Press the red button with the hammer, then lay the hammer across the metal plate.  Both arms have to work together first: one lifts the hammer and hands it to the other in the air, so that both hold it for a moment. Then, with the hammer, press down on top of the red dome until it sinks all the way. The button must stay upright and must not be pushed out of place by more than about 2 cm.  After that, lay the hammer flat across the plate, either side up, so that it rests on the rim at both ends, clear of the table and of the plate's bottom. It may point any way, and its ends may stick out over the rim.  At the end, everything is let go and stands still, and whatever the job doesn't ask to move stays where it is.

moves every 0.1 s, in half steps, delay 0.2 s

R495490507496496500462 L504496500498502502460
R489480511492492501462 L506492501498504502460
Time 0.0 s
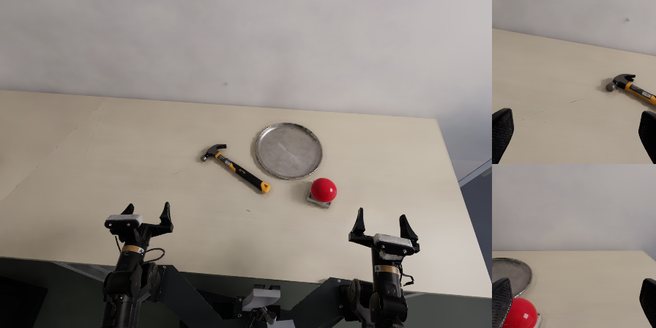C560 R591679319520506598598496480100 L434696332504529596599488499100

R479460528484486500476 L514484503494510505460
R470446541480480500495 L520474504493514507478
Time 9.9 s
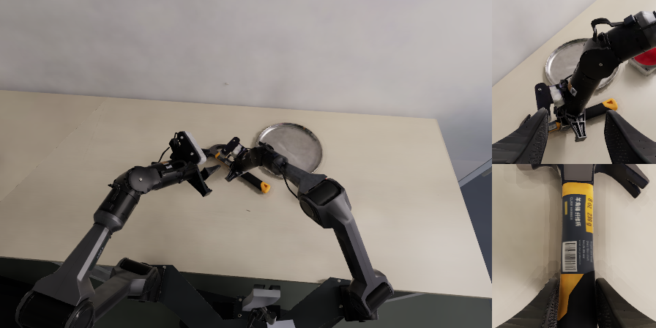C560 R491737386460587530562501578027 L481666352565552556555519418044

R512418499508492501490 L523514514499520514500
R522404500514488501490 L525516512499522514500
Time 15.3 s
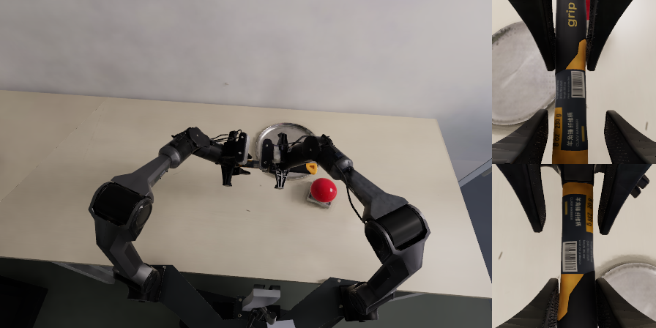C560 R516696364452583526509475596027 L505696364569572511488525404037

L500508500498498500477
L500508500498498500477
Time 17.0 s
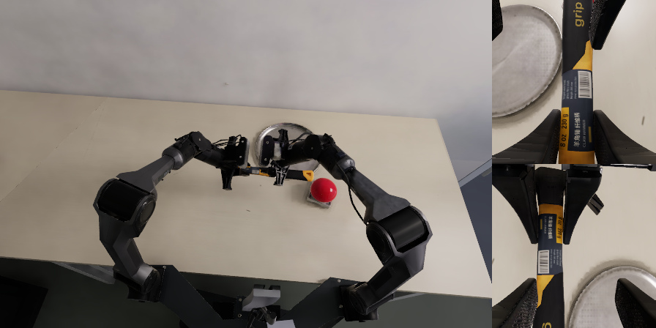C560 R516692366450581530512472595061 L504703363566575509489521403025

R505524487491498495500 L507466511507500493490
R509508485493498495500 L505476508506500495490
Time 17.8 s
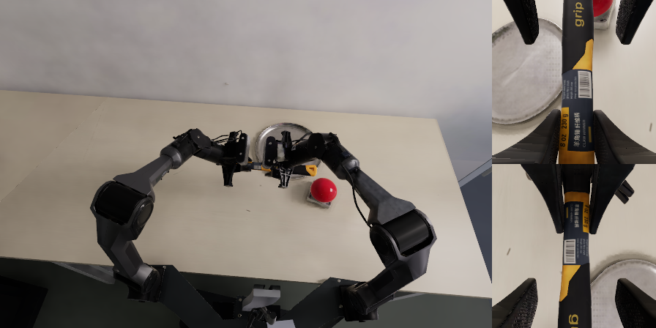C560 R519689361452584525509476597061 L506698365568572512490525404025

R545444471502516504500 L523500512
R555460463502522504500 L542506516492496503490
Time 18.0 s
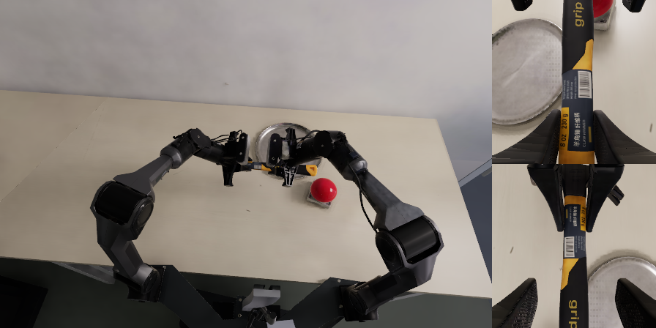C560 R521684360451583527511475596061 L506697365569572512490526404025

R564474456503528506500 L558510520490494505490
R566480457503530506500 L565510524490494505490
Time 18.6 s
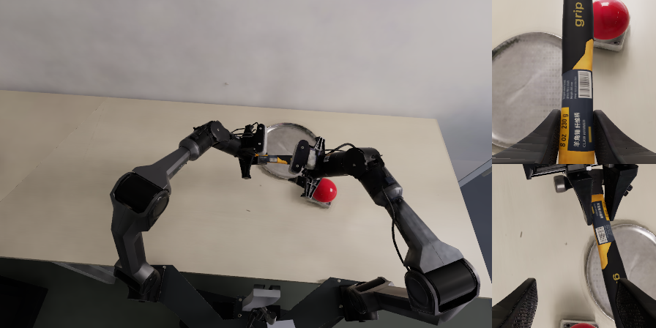C560 R536676349455581538531475592061 L519696370569572511494521402025

R562502454509536509500 L584512514492490503490
R560506454509534509500 L582510514494488501490
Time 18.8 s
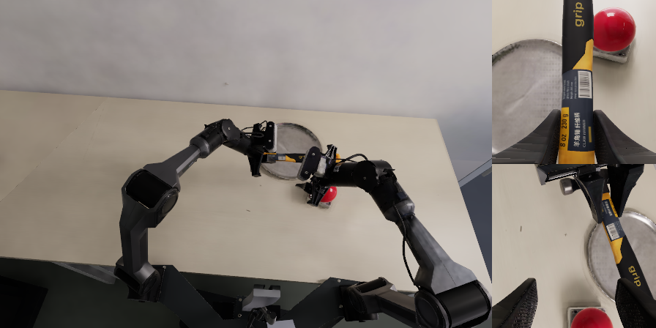C560 R543676343457579544542474587061 L528697372568573510496517402025

R558512454509534511500 L581510510496488500490
R556518454509534511500 L583508506496488498490
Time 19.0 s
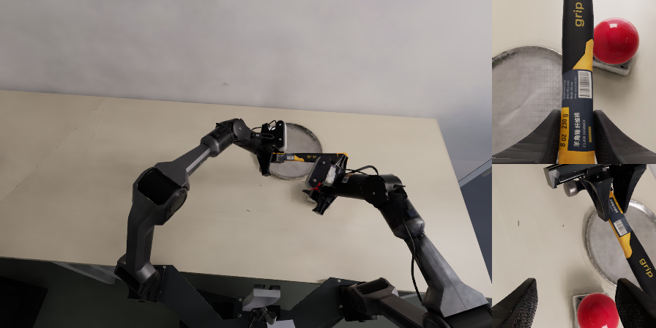C560 R546677340459578548549474583061 L533697372568573509497515401025

R552520457511532511500 L581506506498488498490
R550526459511534511500 L585506502498486496490
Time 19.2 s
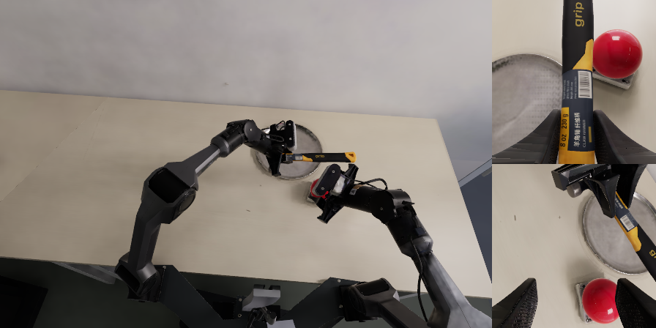C560 R551679335462576553557474578061 L540698372567573509500513401025

R550532459511534511500 L586504498497486494490
R546534459511532511500 L582504498499486494490
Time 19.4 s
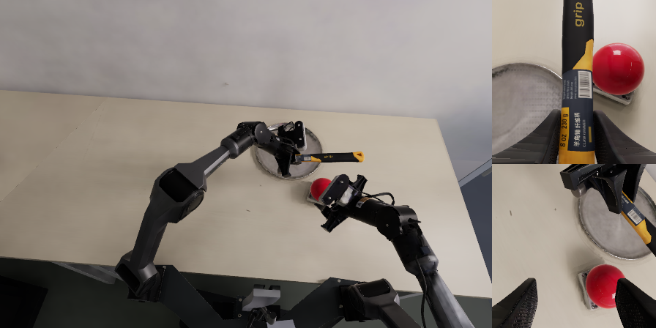C560 R555681331465574557564475572061 L547699372567573509502510401025

R545540462511532513500 L584502494499486492490
R543544464513532513500 L583500490499484492490
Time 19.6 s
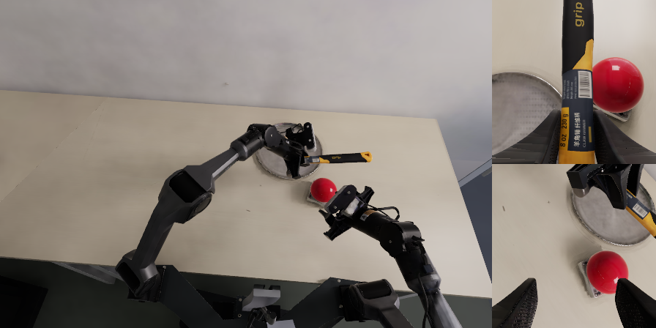C560 R560686326469571563573475564061 L555700370568573509506507400025

R539546468513532513500 L581500488501484490490
R534548473511530515500 L581498482501484490490
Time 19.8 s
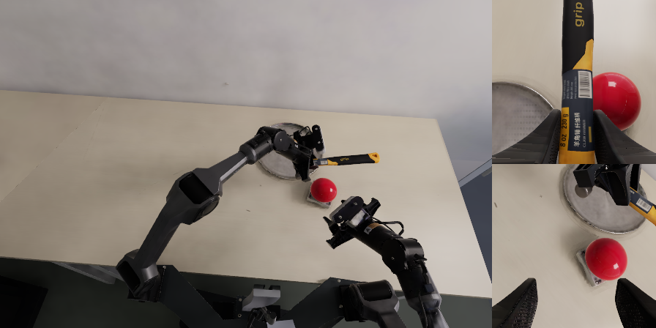C560 R563688323472569567577475558061 L560701369568573510508506400025

R532548477511530515500 L581496482501486488490
R530546481513528513500 L577494485503484486490
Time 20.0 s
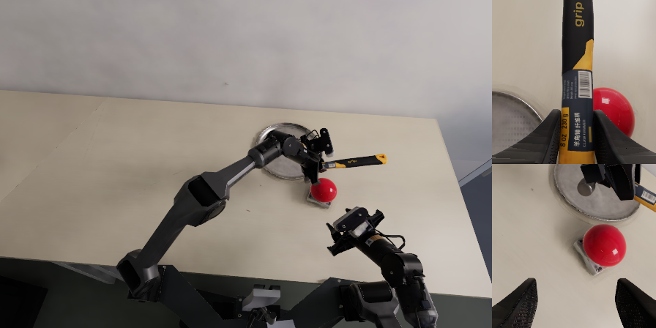C560 R566693319475566571583476551061 L567703366568572510511503401025

R519528490511518511500 L554490495505488487490
R514516497509514509500 L542496500505490489490
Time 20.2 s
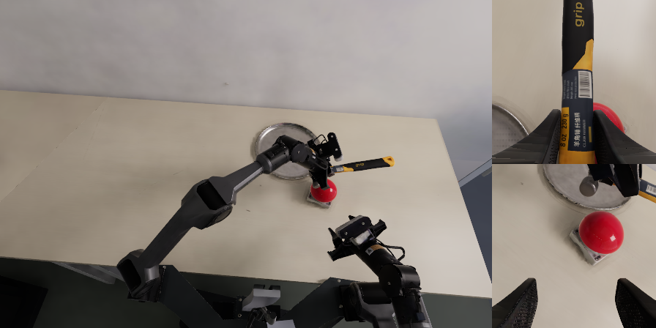C560 R569698317479564574587478544061 L573704363569572510514501401025

R510508501509510507500 L539498504507490487490
R510506501507510505500 L533500509509490487490
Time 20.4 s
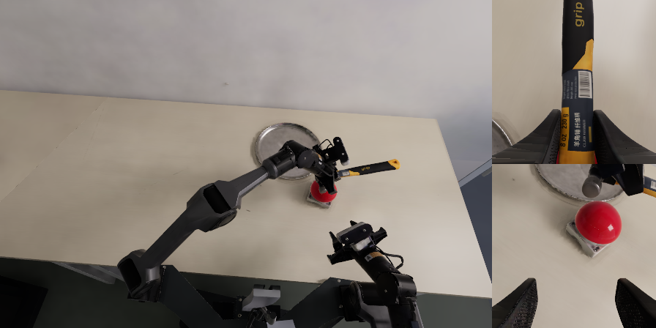C560 R570702315481562576590479539061 L577705360569571510516499401025

R510506501506508503500 L531498511509490487490
R510504501506506503500 L529494511511492487490
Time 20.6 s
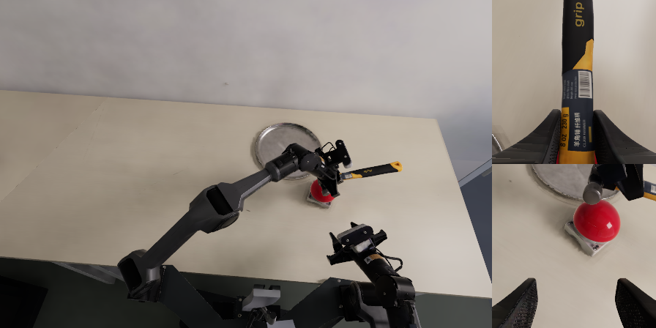C560 R571703315482561577591480536061 L579707359570571510517497401025

R508500501506504501500 L525490512511492489490
R504496504 L519492514511494491490
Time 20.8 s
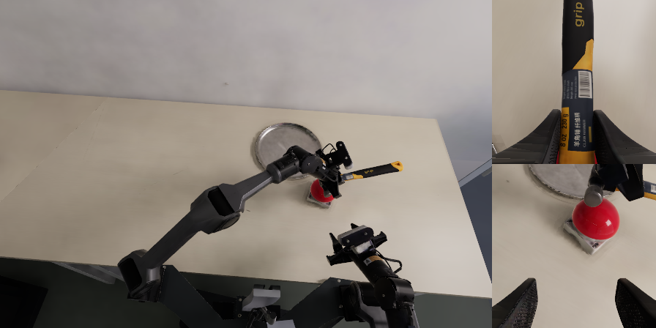C560 R571704315483560578592481534061 L580708359570570511518497402025

R502494504 L516494519511494491490
R503492506 L514494521513494491490
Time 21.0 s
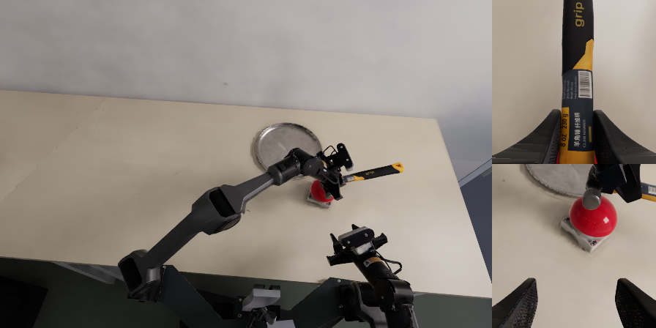C560 R572705315484560578593481533061 L581710358570570511519496402025

R503492506 L514496521513494489490
R503492506 L514496519511494491490
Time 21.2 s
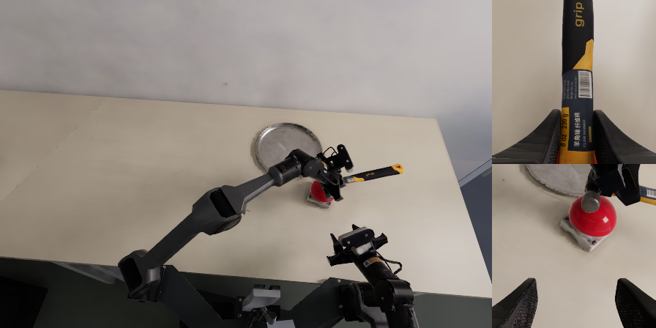C560 R572705315484560578593482533061 L581711358570570511519496402025

R502494504 L514488517511496491490
R500496502 L514480517511496489490
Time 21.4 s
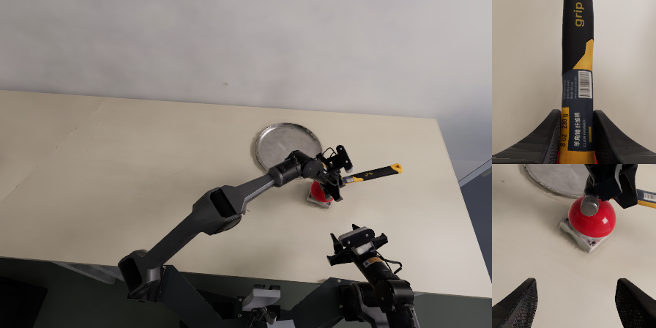C560 R572704315484559579593481532061 L581713358570570511520496402025

L514476517513496489490
L514478517513496489490
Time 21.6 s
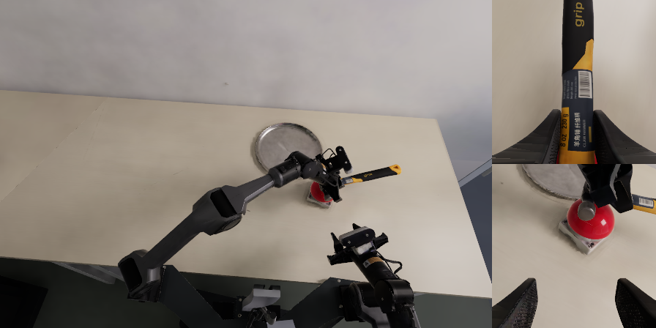C560 R572704315485559579593481532061 L581713358570571511520496402025

L514476517511496491490
L514472517511496491490
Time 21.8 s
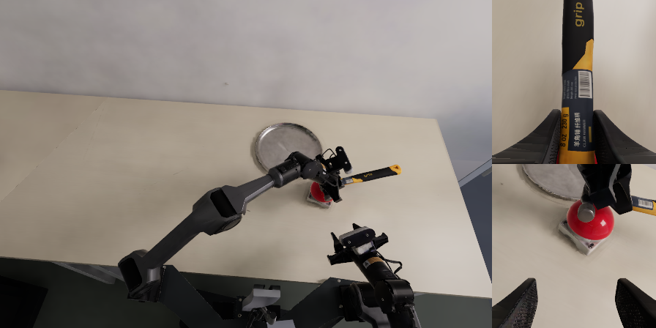C560 R572704315484559580593481532061 L581714358570570511520496402025

L513472515511496491490
L509480513509496493490
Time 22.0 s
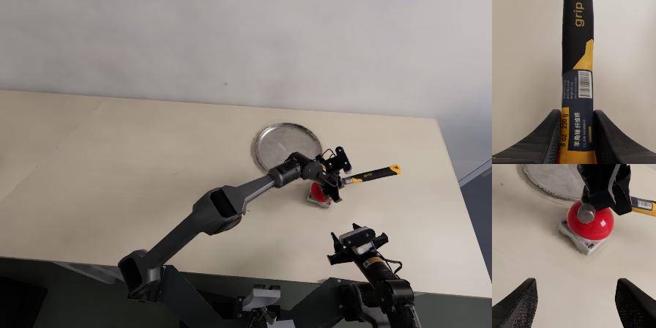C560 R572704315484559580593481532061 L581714358571570512520497402025

L505486510506498495490
L501492506
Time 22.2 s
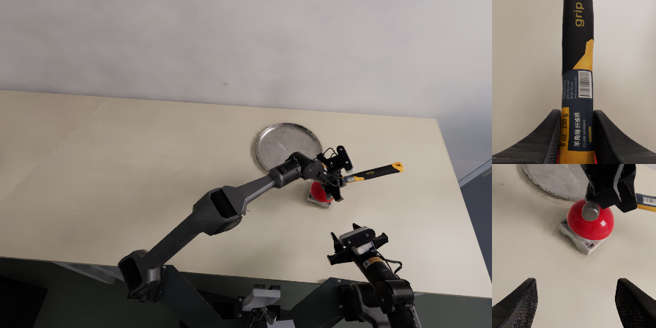C560 R572704315484559580593481532061 L583712359572567515521499402025

L500494502
L500494502
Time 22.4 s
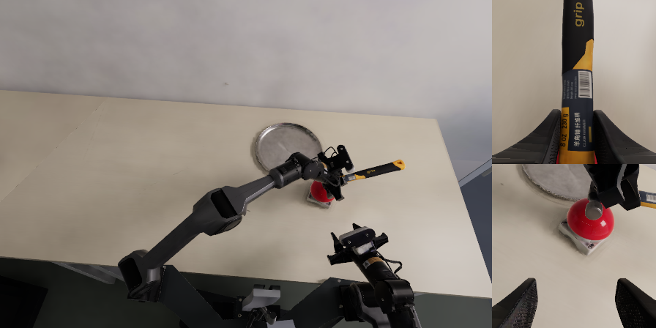C560 R572704315484559580593481532061 L583712360573567516521500402025

L500496502
hold
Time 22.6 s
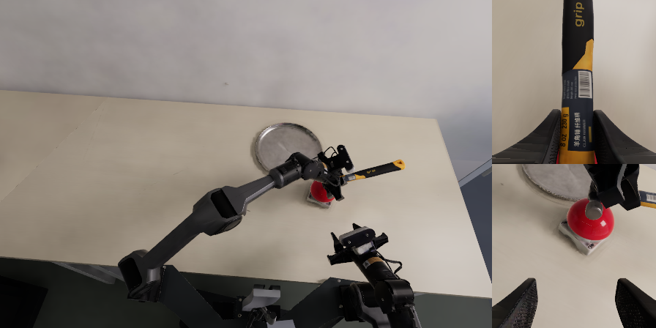C560 R572704315484559580593481532061 L583711360573567516521500402025

hold
hold
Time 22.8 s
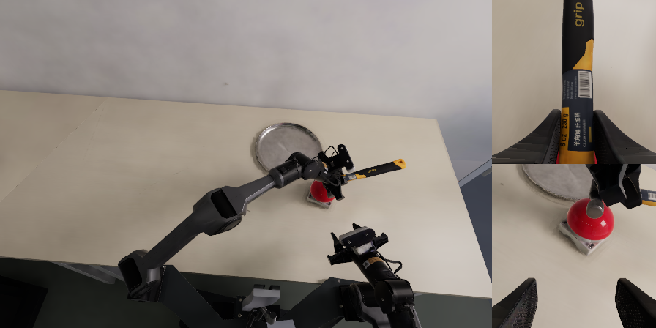C560 R572704315484559580593481532061 L583711360573567516521500402025

L500510500
L500520502
L500534504
L501544506500500498490
L500544504
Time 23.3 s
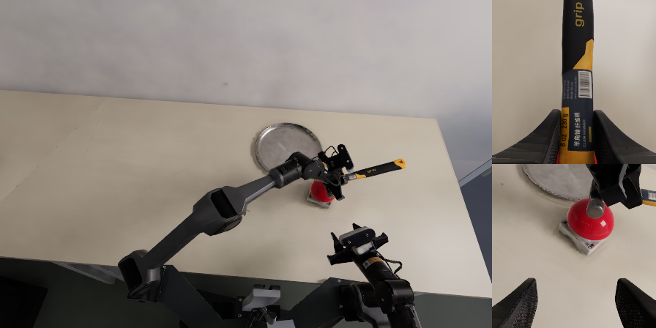C560 R572704315484559580593481532061 L583711360573566516521501402025

L498548502
L494546503
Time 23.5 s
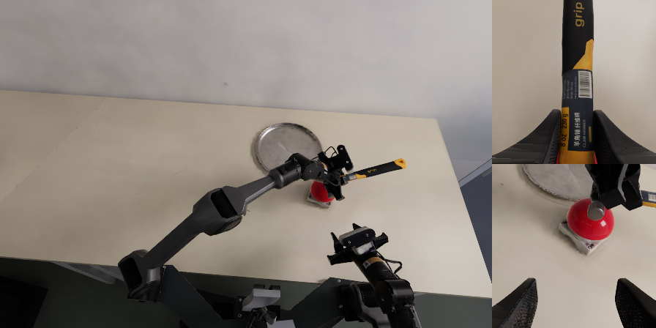C560 R572704315484559580593481532061 L584712360574565516521501402025

L494538503
L494536501
